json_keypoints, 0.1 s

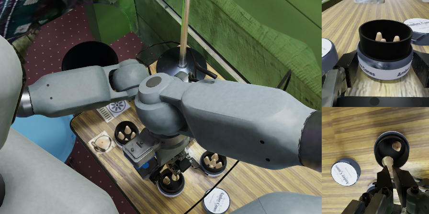R 267 -114 89, -1 -12 -99, 27 95 -12, 8. L 360 -171 14, -16 -95 -27, -98 17 -1, 62. Camera 22 -237 960, 37 25 -89, 55 -83 0
{"right": {"points": [267.7, -99.6, 208.2, 262.8, -127.0, 90.6, 270.4, -100.5, 87.4]}, "left": {"points": [379.3, -56.9, 46.1, 319.2, -163.7, 13.5, 399.9, -177.8, 14.1]}}

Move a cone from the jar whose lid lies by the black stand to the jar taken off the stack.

{"right": {"points": [261.3, -100.8, 197.0, 257.1, -125.1, 79.1, 262.9, -104.9, 76.6]}, "left": {"points": [379.4, -56.8, 46.2, 322.8, -164.2, 13.5, 396.6, -177.1, 14.1]}}
